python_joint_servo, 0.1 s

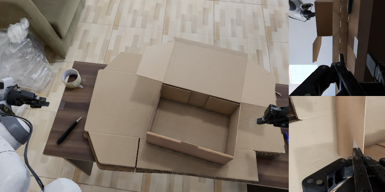R joints -131 35 113 -149 -2 130 -2, 406 -316 218, 5 53 -85, 17 83 53, 1. L joints 52 93 3 -32 -54 50 49, 459 573 14, 0 -100 -3, -1 3 -100, 42. Camera 59 49 966, 46 6 -89, 14 -99 0
right.servo_j([-2.283, 0.618, 1.975, -2.608, -0.028, 2.274, -0.027])
right.gripper.move(0.001)
left.servo_j([0.907, 1.631, 0.047, -0.563, -0.950, 0.866, 0.853])
left.gripper.move(0.042)

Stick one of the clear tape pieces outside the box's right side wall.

right.servo_j([-2.155, 0.496, 1.870, -2.607, -0.038, 2.413, -0.070])
right.gripper.move(0.000)
left.servo_j([0.915, 1.669, 0.032, -0.538, -0.958, 0.861, 0.856])
left.gripper.move(0.041)
